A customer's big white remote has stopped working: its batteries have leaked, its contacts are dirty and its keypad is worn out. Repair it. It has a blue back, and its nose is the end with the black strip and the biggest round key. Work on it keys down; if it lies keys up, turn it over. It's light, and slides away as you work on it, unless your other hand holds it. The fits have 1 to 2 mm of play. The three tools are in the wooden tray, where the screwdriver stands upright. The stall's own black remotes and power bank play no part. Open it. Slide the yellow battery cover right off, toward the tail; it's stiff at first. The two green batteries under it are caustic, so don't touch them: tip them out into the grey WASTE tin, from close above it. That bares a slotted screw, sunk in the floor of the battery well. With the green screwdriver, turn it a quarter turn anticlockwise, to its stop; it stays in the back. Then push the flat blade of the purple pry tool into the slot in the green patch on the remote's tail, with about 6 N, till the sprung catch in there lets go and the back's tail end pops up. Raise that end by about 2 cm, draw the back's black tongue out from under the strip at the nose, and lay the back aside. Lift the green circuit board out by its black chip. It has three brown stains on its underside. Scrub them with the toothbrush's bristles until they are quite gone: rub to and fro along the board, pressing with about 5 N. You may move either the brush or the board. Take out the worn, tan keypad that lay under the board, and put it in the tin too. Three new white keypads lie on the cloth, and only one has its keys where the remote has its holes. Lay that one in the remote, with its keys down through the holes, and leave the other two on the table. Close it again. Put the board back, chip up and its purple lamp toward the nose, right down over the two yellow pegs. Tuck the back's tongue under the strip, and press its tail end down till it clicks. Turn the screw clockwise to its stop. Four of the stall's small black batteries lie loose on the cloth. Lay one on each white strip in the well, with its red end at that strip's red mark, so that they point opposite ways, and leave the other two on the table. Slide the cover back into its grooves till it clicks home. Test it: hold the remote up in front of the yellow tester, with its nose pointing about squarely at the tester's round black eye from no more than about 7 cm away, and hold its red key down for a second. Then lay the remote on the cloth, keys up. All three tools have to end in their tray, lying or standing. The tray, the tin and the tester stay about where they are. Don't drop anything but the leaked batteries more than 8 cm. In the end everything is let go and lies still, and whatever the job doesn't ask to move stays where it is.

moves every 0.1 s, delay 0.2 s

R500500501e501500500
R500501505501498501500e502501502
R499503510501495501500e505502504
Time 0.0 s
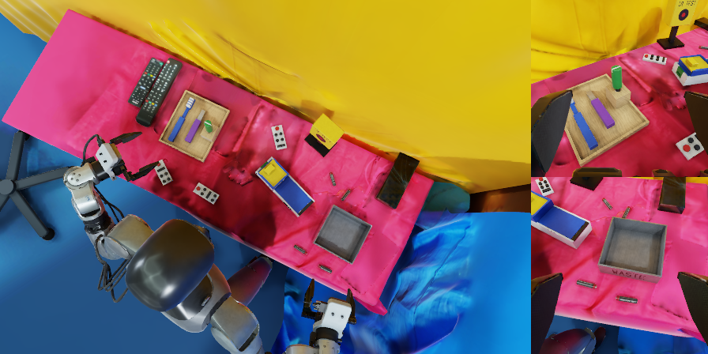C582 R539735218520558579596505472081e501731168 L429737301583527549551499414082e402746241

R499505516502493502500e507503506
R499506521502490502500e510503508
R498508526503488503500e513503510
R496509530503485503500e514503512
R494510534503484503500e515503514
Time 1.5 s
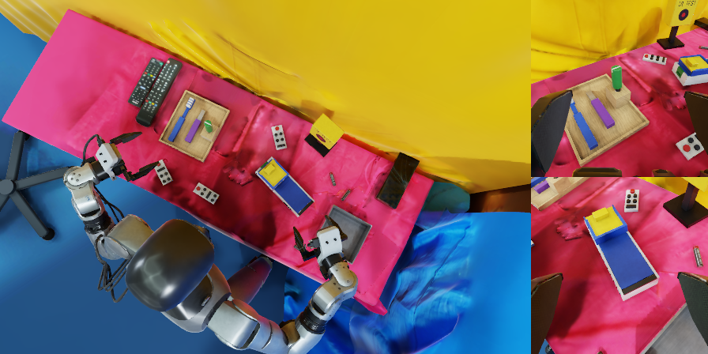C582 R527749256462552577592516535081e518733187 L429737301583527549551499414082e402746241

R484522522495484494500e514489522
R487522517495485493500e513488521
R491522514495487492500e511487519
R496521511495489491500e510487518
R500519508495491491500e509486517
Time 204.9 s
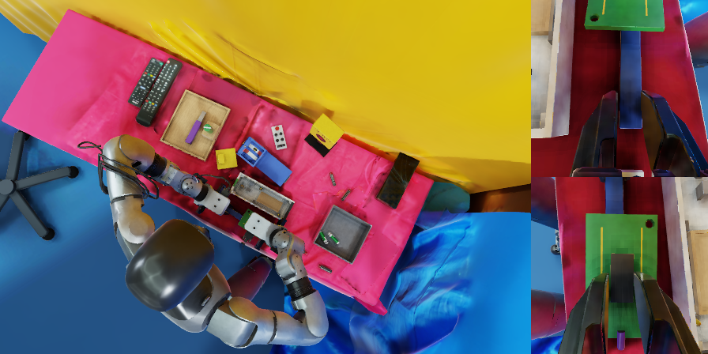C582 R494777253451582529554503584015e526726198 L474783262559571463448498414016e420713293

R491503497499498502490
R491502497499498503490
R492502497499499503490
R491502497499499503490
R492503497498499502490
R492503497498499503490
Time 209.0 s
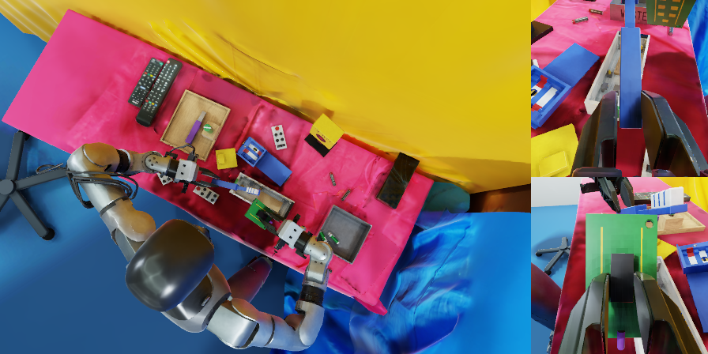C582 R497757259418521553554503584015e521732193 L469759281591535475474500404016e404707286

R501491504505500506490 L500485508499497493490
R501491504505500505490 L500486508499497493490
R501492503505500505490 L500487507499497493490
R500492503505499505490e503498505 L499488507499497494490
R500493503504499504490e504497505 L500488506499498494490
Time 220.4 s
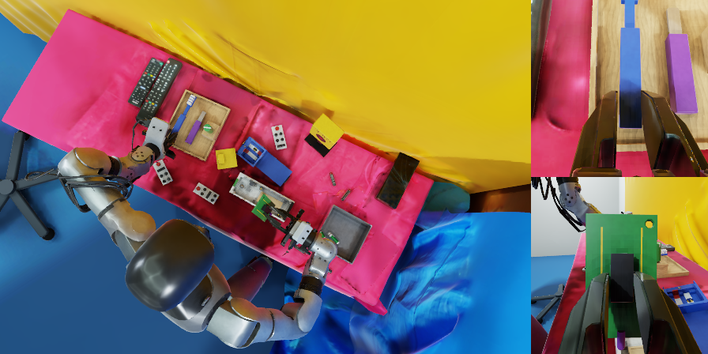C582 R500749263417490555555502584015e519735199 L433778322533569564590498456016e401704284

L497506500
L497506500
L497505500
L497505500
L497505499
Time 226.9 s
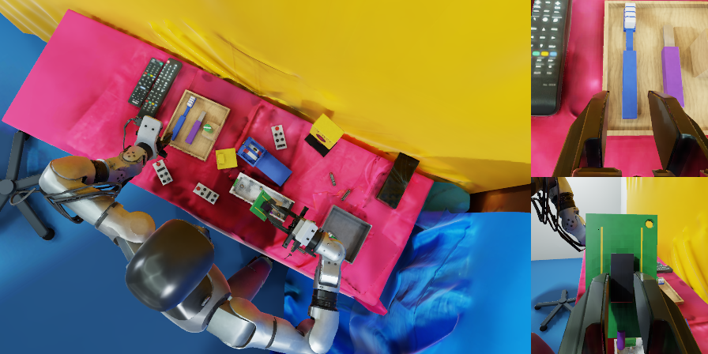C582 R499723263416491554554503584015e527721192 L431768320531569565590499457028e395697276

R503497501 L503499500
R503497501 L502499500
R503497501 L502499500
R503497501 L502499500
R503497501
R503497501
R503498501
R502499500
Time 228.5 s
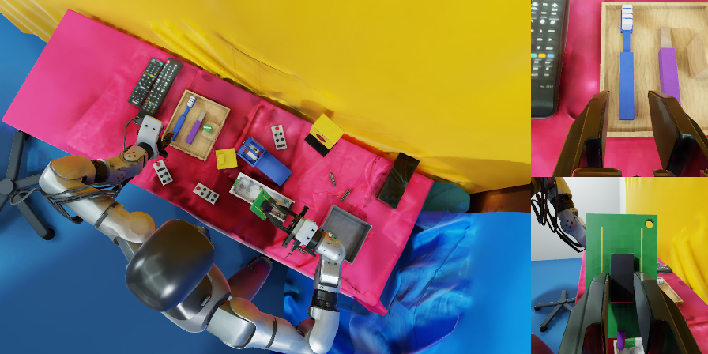C582 R499724263416493554554504584015e527721193 L431768320532569565590499456028e395697276

R469566488475490479490e500505508
R472572484475490475490e500505509
R479574480476491471490e500506510
R488572479479492468490e499506510
R498566480483494465490e499506510
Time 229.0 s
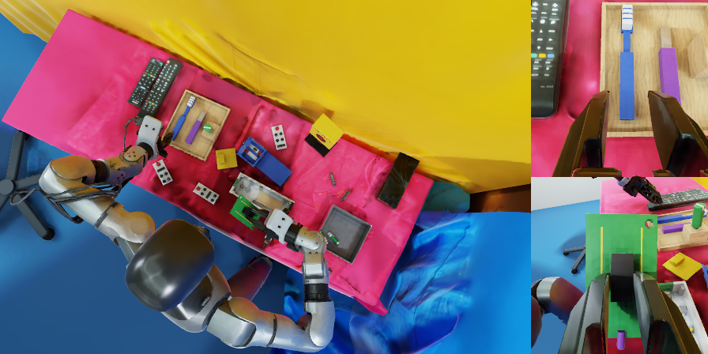C582 R488748259414533539546518587015e527722196 L431768320532569565590499456028e395697276

R507558483488495465490e499505510
R514548487493496467490e499504509
R517537491496497470490e499504508
R516527495499498474490e499504507
R513518499501498480490e499503507
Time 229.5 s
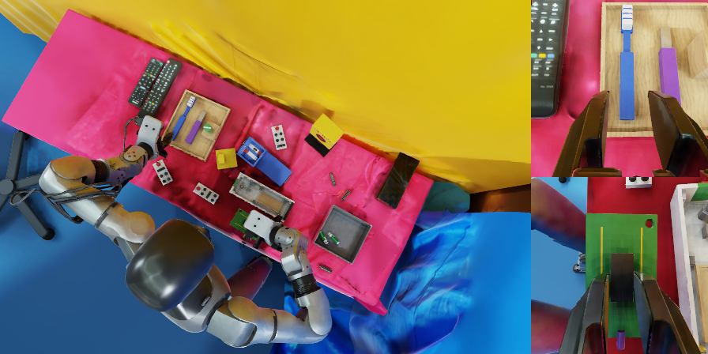C582 R489772253439576523548513587015e527724200 L431768320532569565590499456028e395697276

R509511500501498487490e499502505
R503506500501498493490e499502503
R499503500500499497490
R498501500
R497501500
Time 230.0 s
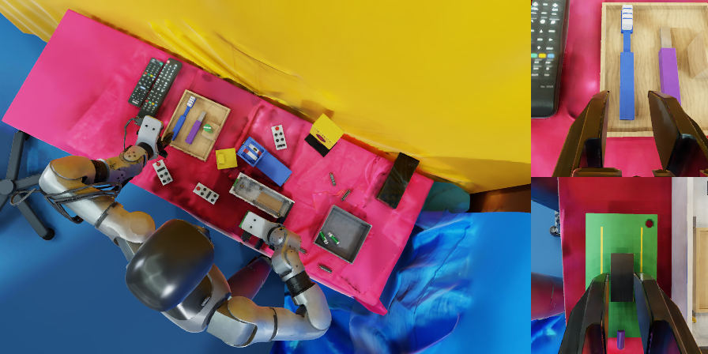C582 R494778252457588522549502587015e527725202 L431768320532569565590499456028e395697276

R497501500
R498501500
R497501500
R497501500
R497501500
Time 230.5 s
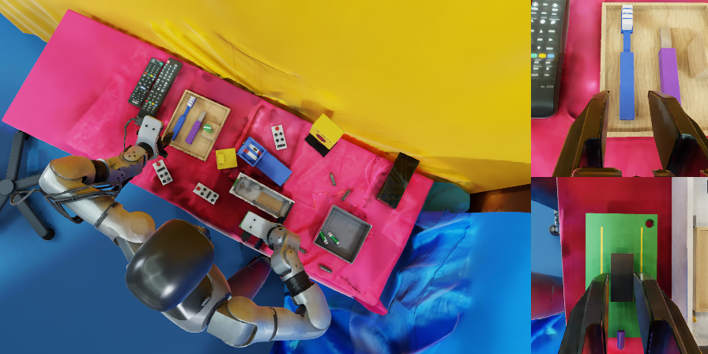C582 R494778252457588522549502587015e527725202 L431768320532569565590499456028e395697276

R497501500
R497501500
hold
hold
hold
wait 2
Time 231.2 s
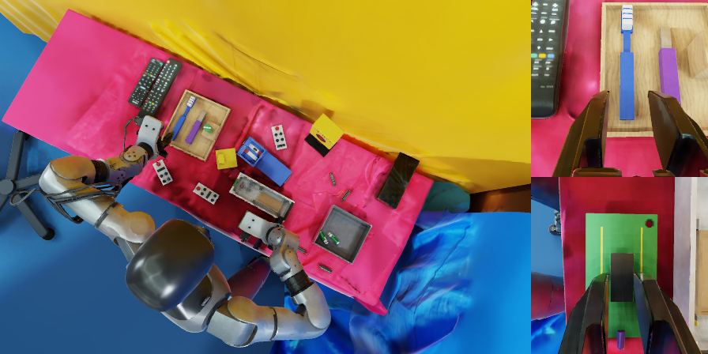C582 R494778252457588522548502588015e527725202 L431768320532569565590499456028e395697276

R500501500
R500503500
R500504500
R500505500
R501506499
R500506499
R500506499
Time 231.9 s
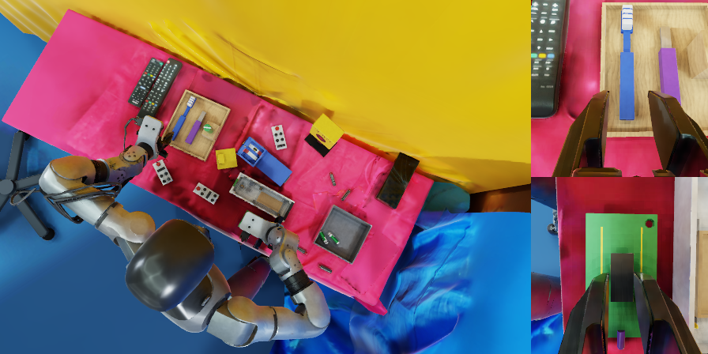C582 R494779252458588522548501588015e527725202 L431768320532569565590499456028e395697276

R500506499
R500505498
R500505498
R499505498
R499504498
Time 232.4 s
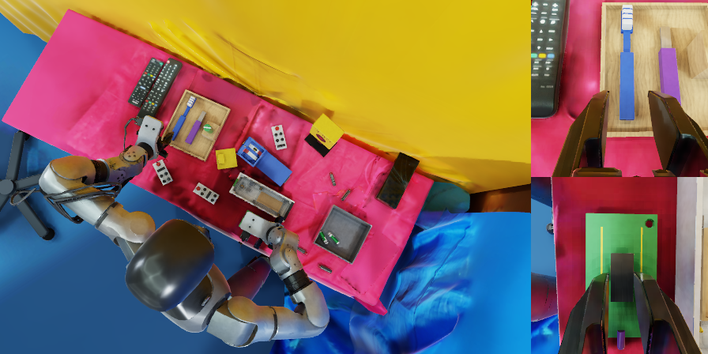C582 R494781252458588522548501588015e526726202 L431768320532569565590499456028e395697276

R500503499
R500502499
R500502499
R499501498
R499501498
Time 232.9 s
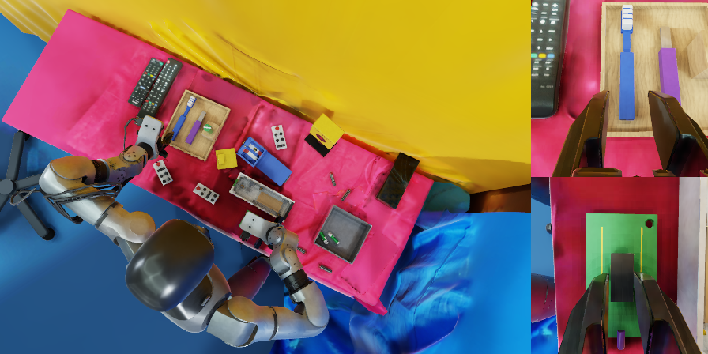C582 R494782252458588522548501588015e526726202 L431768320532569565590499456028e395697276

R499501498
R499501498
hold
hold
hold
R500501499500500501517
R500501499500500500517
R501500500500500500514
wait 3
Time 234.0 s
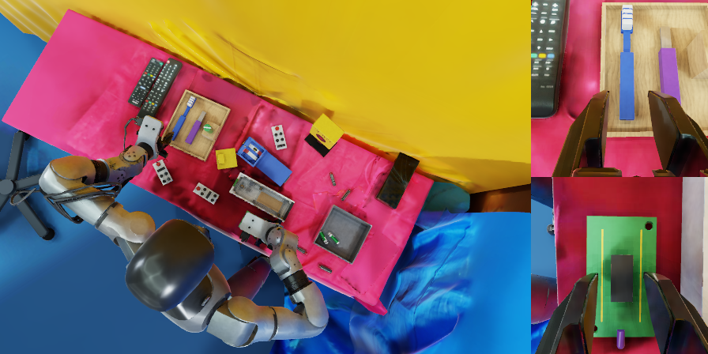C582 R493782252457588522548501588031e527726202 L431768320532569565590499456028e395697276

hold
R503477499
R505453498
R503459502501493498540
R500479505502485496540
R501497507502481494537
R503502507501479493517
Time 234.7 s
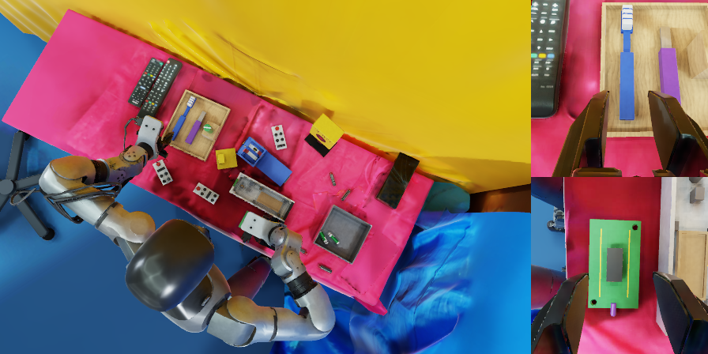C582 R496771253459589521544499590054e529721203 L431768320532569565590499456028e395697276

R503502507501479493507
R504502507501479493500
R505502507502479493500
R504502508502479492500
R504502508502479492500
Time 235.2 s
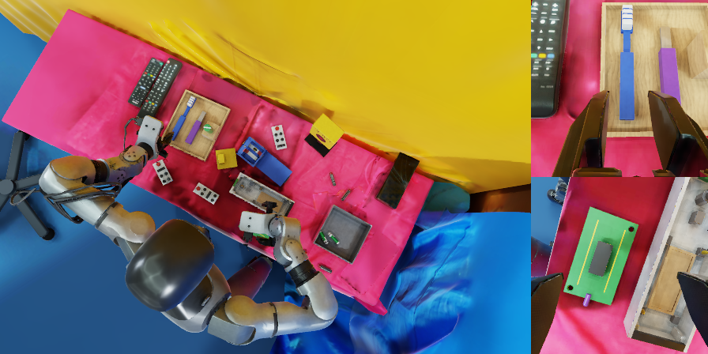C582 R497770256463592512515493599081e530718209 L431768320532569565590499456028e395697276

R504502508502479492500
R506501508502479492500
R505501509502478492500
R505501509502479492500
R505501509502479492500
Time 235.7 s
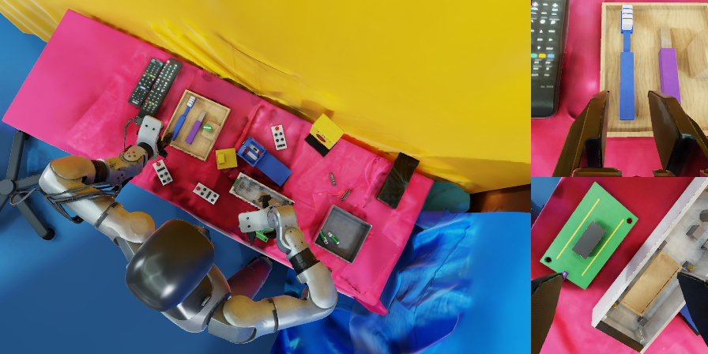C582 R499771260472596504479490597081e529716216 L431768320532569565590499456028e395697276

R506500509502479492500
R506500509502479493500
R504500506501486495500
R504500506501488495500
R504499506501487495500e498490511
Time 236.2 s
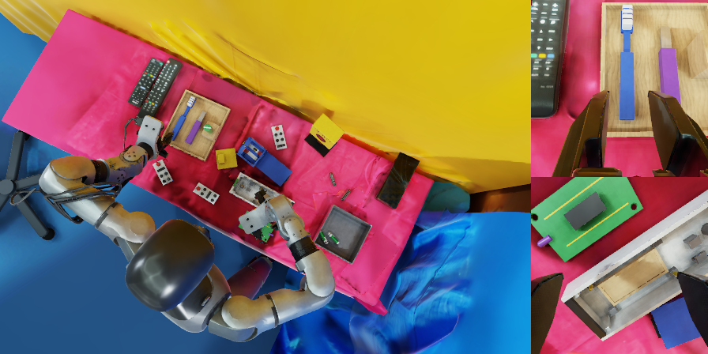C582 R501771263481598500453490588081e528714221 L431768320532569565590499456028e395697276

R504499507502487495500e497489512
R503500506501488496500
R501501505501488496500
R502500507501489496500
R503499507502490496500
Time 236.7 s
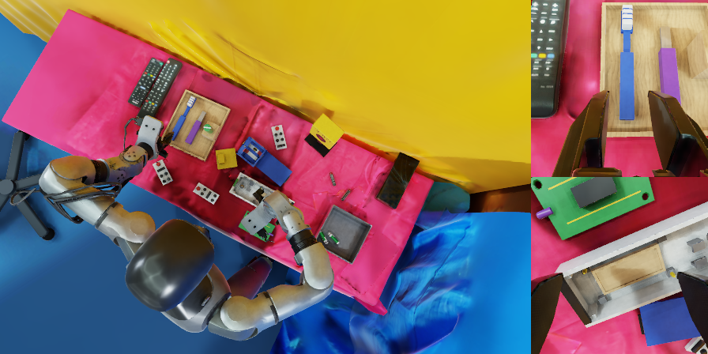C582 R502771265488599499437493577081e527712225 L431768320532569565590499456028e395697276

R503499507502491497500
R503498506502491497500
R502498507502490497500
R502498507502490496500
R502498506501492497500
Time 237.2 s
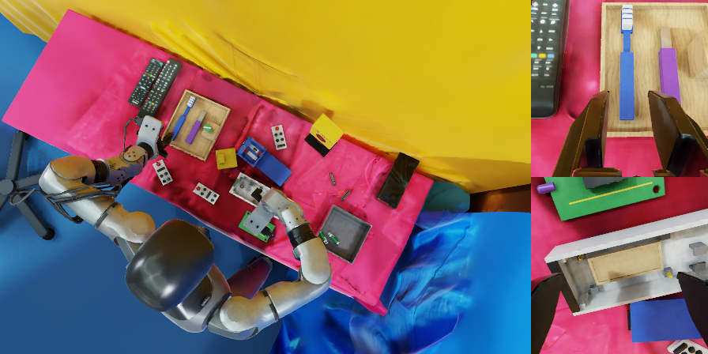C582 R503772267494600499426496567081e526711228 L431768320532569565590499456028e395697276

R502499506501493497500
R502499507501492497500
R502498507502491497500
R503498507502491496500
R502498506502493497500
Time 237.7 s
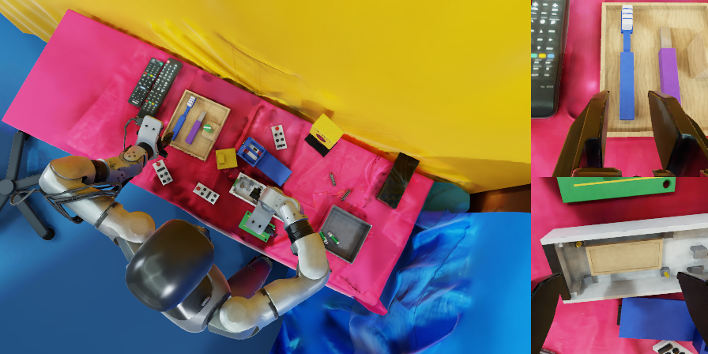C582 R504772269498600500417499556081e525710230 L431768320532569565590499456028e395697276

R501498505501496498500
R501498503
R500497503
R500497503
R501497504
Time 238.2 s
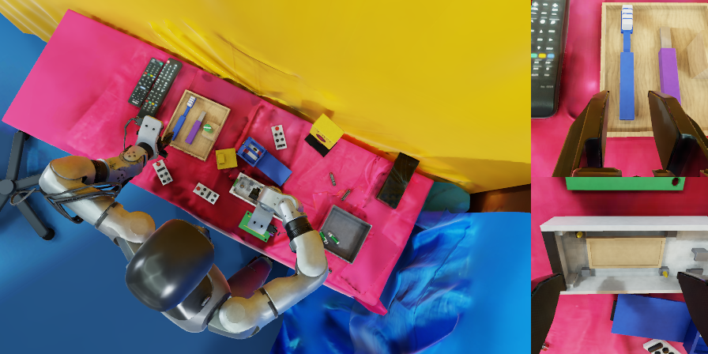C582 R504772269501600500413501550081e524710231 L431768320532569565590499456028e395697276

R501498504
R500497503
R500498503
R500497503
R501497503
R501498503
R501498503
R501498503
R501497503
R500497503
R501498503
R500498503
R500498503
R501497503
R500497503
R500498503
R500498503
R500497503
R500497503
R500498503
R500498503
R500498503
R500497503
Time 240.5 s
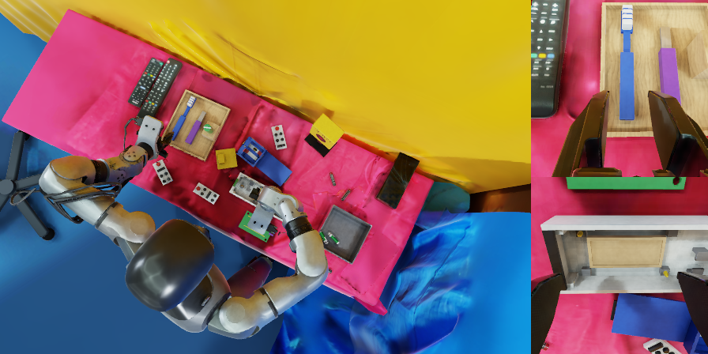C582 R504772269501600500413501550081e524710231 L431768320532569565590499456028e395697276

R500497503
R500498503
R500498503
R500497503
R500498503
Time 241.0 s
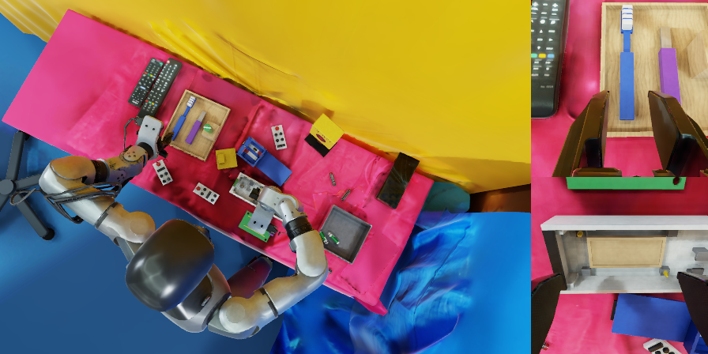C582 R504772269501600500413501550081e524710231 L431768320532569565590499456028e395697276

R500498503
R500498503
R501497503
R500497503
R500498503
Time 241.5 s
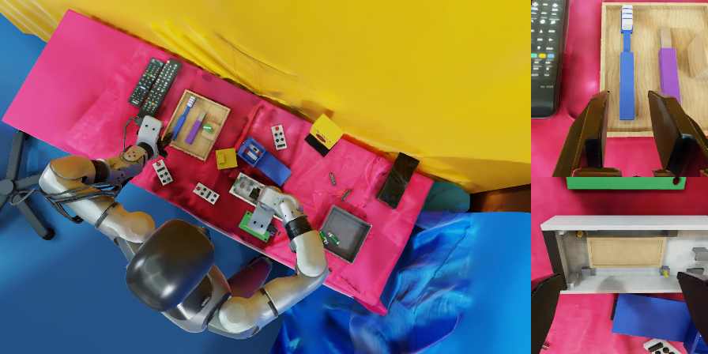C582 R504772269501600500413501550081e524710231 L431768320532569565590499456028e395697276

R500498502
R500498502
R499502503
R499506504
R499509505
R499510504
R499508503
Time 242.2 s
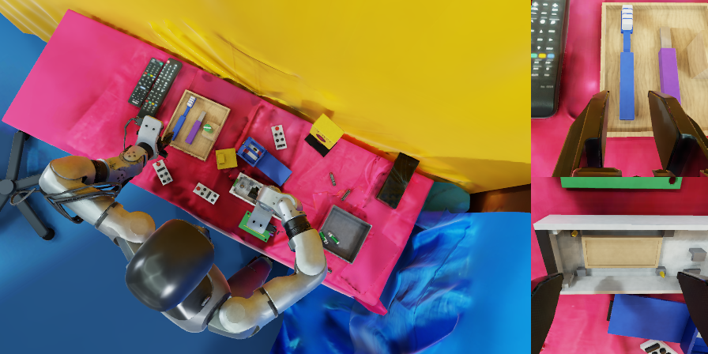C582 R504773270501600501413500549081e523710232 L431768320532569565590499456028e395697276

R500507502
R500507501
R500507501
R500506501
R500506501
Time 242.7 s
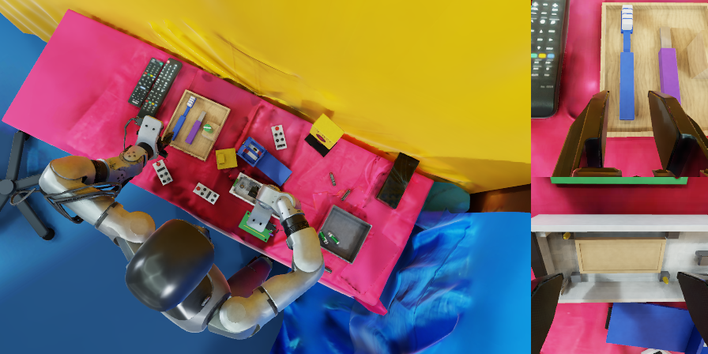C582 R504777271502600501413501550081e522712233 L431768320532569565590499456028e395697276

R500505501
R500504500
R500504500
R500505500
R500505501
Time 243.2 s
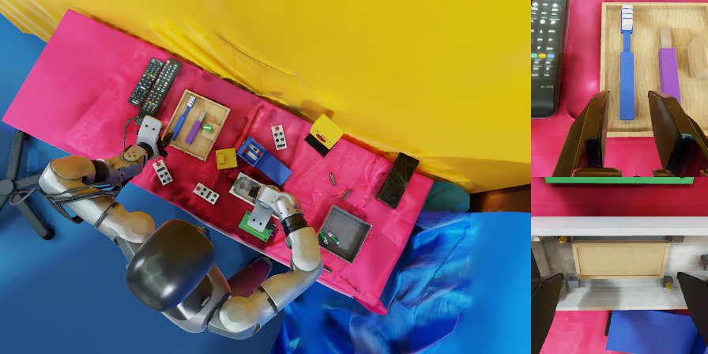C582 R504779271502600501413501550081e522713233 L431768320532569565590499456028e395697276

R500505501
R500505501
R500505500
R500504500
R500504500
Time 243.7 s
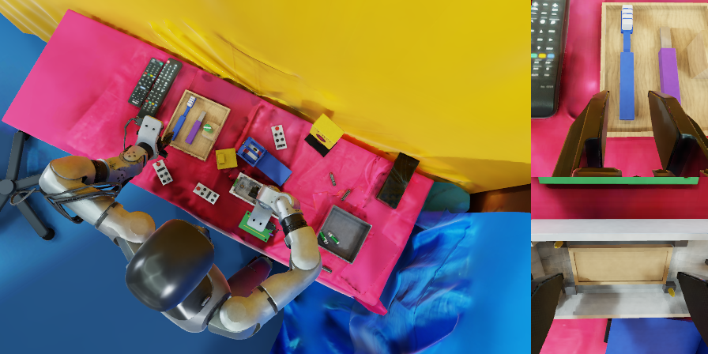C582 R504781271501600501413501550081e521714234 L431768320532569565590499456028e395697276

R500504501
R500503501
hold
hold
hold
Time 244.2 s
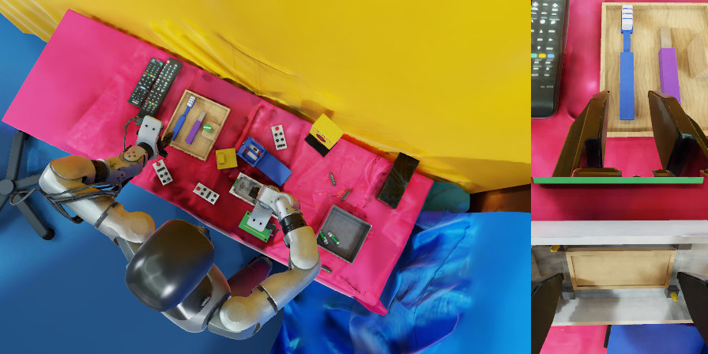C582 R504782271502600501413501550081e521715234 L431768320532569565590499456028e395697276

hold
hold
R499500499500500501460
R500500499500500501460
R499500500500499500460
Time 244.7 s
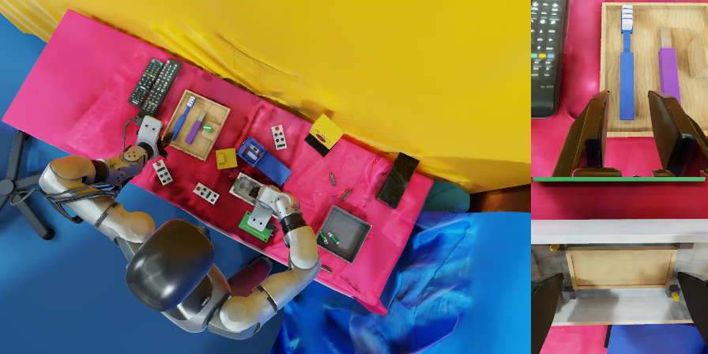C582 R504782271502600501413501550076e521715234 L431768320532569565590499456028e395697276

R500500500500499500460
R500500500500500500460
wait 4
R500494500
R500488499
R499469500
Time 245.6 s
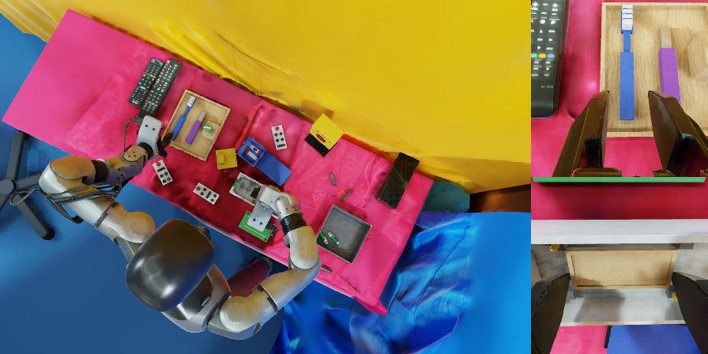C582 R504782271501600501413501550071e521714234 L431768320532569565590499456028e395697276

R499453502
R513451493
R528458482501499501490
R540463475
R539463475502497501490
